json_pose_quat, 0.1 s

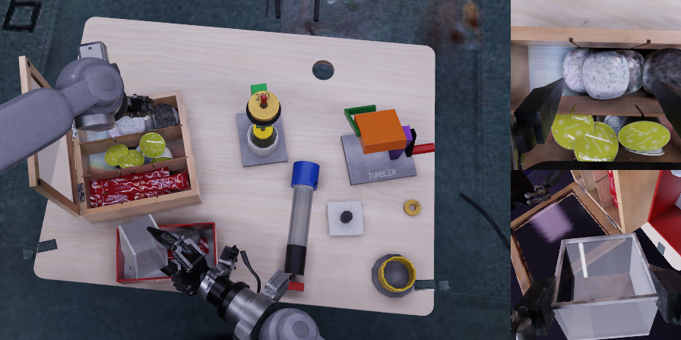R 320 192 156, 48 85 -22, -47 4 -88, 70. L 576 292 95, 25 7 -97, 28 -96 0, 75. Camera 169 -5 1165, 29 3 -96, 9 -100 0
{"right": {"position": [0.320, 0.192, 0.156], "rotation": [0.624, -0.693, 0.361, -0.023], "gripper": 0.070}, "left": {"position": [0.576, 0.292, 0.095], "rotation": [0.019, -0.981, -0.142, -0.128], "gripper": 0.075}}

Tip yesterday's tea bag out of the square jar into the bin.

{"right": {"position": [0.332, 0.173, 0.153], "rotation": [0.610, -0.728, 0.303, -0.074], "gripper": 0.029}, "left": {"position": [0.576, 0.292, 0.096], "rotation": [0.020, -0.981, -0.142, -0.128], "gripper": 0.076}}
